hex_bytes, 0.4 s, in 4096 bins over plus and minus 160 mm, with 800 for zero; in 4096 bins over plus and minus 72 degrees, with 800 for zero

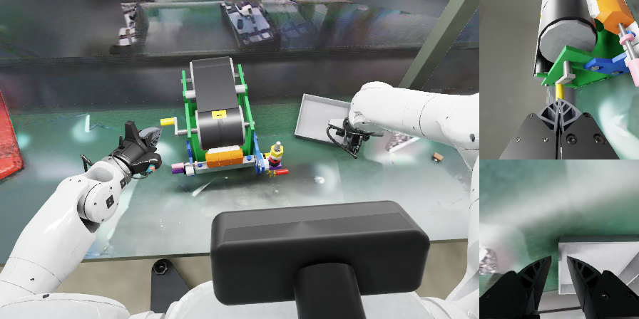R 333 837 578, 8 94 34, -97 -1 26, 28. L -207 696 490, 37 33 87, 6 93 -37, 0. Camera 872, 0 87 50, 100 0 0

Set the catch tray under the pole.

80F7FD882800800800B3D800800800800800800FFF
